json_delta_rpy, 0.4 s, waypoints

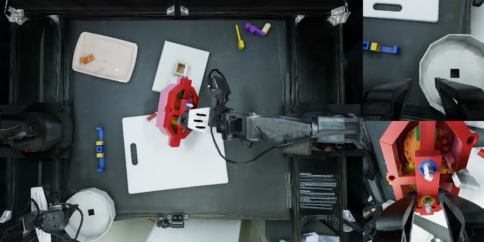R 33 -23 146, 11 62 -78, -6 -78 -63, 28. L -216 333 83, 6 -40 -92, -99 -17 1, 36. Camera 15 -8 701, 3 -1 -100, 0 -100 1

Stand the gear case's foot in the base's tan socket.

{"right": {"position": {"x": 53.4, "y": -2.0, "z": 19.7}, "rotation": {"roll": 9.2, "pitch": -22.0, "yaw": 13.8}, "grip": 0.00}, "left": {"position": {"x": -0.1, "y": 0.0, "z": 0.1}, "rotation": {"roll": -0.1, "pitch": 0.0, "yaw": -0.1}, "grip": 0.60}}
